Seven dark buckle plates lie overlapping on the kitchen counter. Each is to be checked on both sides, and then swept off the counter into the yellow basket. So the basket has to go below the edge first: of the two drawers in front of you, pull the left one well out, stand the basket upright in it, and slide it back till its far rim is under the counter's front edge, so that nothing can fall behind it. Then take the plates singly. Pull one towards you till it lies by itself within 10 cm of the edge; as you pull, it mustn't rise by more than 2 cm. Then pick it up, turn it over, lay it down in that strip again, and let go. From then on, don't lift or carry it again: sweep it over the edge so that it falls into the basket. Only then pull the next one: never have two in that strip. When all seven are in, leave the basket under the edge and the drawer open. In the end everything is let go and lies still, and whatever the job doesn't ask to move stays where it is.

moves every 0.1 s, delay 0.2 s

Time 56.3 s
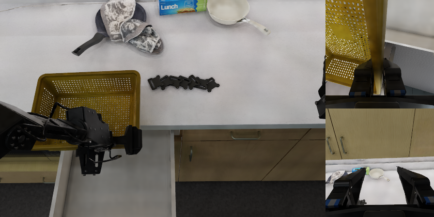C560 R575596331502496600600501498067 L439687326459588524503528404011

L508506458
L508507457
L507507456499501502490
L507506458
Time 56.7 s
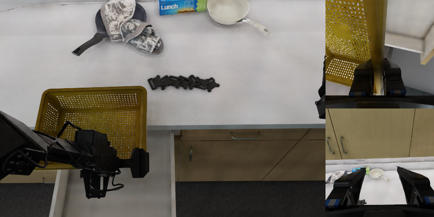C560 R575596331502496600600501498067 L444688313460588525502528404011

L510516466
L512526473
L507528479498500502490
L506533488498500502490
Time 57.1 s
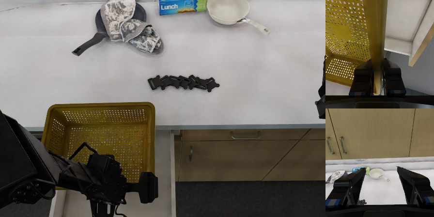C560 R575596331502496600600501498067 L449691301461588526501529404011

L505539494
L502538496498500503490
L499540497498501503490
L497542497
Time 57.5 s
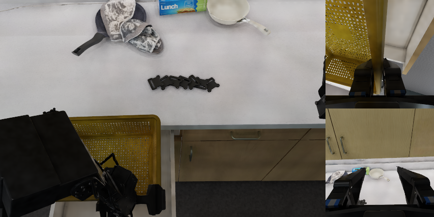C560 R575596331502496600600501498067 L453702297461589525502528404011

L496539497
L495539497
L495542497
L494538497
